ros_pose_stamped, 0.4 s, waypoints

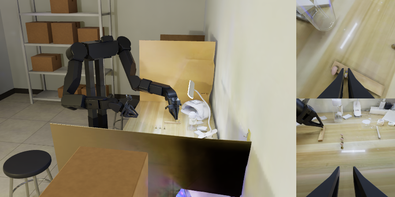R 537 -90 90, 72 55 -42, 61 -79 -1, 23. L 659 161 38, 54 -20 -82, -36 -93 -1, 7. Camera 1806 -1099 797, -71 62 -34, 66 75 0
right_pose: {position: {x: 0.5374, y: -0.0897, z: 0.0903}, orientation: {x: -0.800, y: -0.269, z: -0.508, w: 0.175}}
right_gripper: {position: 0.0229}
left_pose: {position: {x: 0.6594, y: 0.1606, z: 0.0375}, orientation: {x: 0.937, y: -0.175, z: 0.300, w: 0.049}}
left_gripper: {position: 0.0065}

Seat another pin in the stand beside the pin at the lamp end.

right_pose: {position: {x: 0.5370, y: -0.0890, z: 0.0907}, orientation: {x: -0.799, y: -0.269, z: -0.508, w: 0.176}}
right_gripper: {position: 0.0236}
left_pose: {position: {x: 0.6547, y: 0.1604, z: 0.0282}, orientation: {x: 0.939, y: -0.178, z: 0.289, w: 0.057}}
left_gripper: {position: 0.0158}
